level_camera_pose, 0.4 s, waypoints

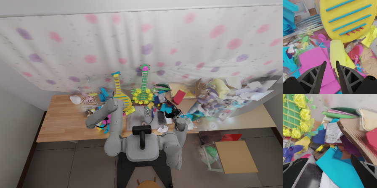R 275 1200 489, -24 57 79, 95 -3 32, 82. L -393 1218 450, 21 79 57, 94 -1 -34, 23. Camera 1374, -1 87 49, 100 2 0
R569800372476557579595497532082 L402804362521579557594499466023

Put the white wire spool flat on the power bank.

R568800373 L401804362521579558594499466024
